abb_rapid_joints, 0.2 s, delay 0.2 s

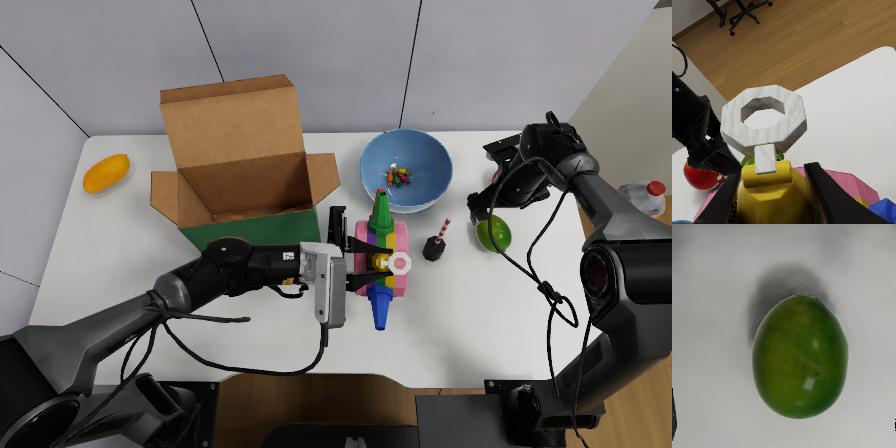R joints 1 107 -76 0 64 -17, 355 -298 117, -2 1 -100, 32 -95 -1, 99. L joints -41 84 -44 75 -42 -29, 198 -53 276, 10 -96 -28, -92 2 -40, 28. Camera 1 -3 862, 41 3 -91, 0 -100 -4
T_ROB_R: MoveAbsJ [0.8,106.8,-76.1,0.0,63.8,-17.4], vmax, fine, tool0;
T_ROB_R: g_MoveTo 98.6;
T_ROB_L: MoveAbsJ [-41.2,83.9,-44.0,74.7,-42.3,-29.2], vmax, fine, tool0;
T_ROB_L: g_MoveTo 28.0;

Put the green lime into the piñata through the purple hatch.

T_ROB_R: MoveAbsJ [-0.5,110.1,-78.9,-1.8,65.6,-14.7], vmax, fine, tool0;
T_ROB_R: g_MoveTo 99.8;
T_ROB_L: g_MoveTo 0.0;
